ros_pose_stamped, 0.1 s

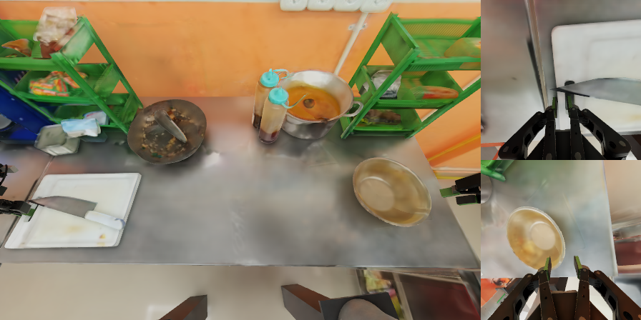R 298 -615 128, 13 29 -95, -40 -86 -31, 53. L 409 717 13, 0 -1 -100, -8 -100 1, 26. Camera 200 2 628, 48 -4 -87, -10 -100 -1
right_pose: {position: {x: 0.2982, y: -0.6152, z: 0.1279}, orientation: {x: -0.964, y: 0.211, z: -0.035, w: 0.155}}
right_gripper: {position: 0.0530}
left_pose: {position: {x: 0.4092, y: 0.7168, z: 0.0134}, orientation: {x: 0.999, y: -0.042, z: -0.001, w: 0.004}}
left_gripper: {position: 0.0260}

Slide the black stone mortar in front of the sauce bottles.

right_pose: {position: {x: 0.2983, y: -0.6152, z: 0.1278}, orientation: {x: -0.964, y: 0.211, z: -0.034, w: 0.155}}
left_pose: {position: {x: 0.4099, y: 0.7134, z: 0.0770}, orientation: {x: 0.999, y: -0.041, z: 0.001, w: 0.000}}
left_gripper: {position: 0.0264}
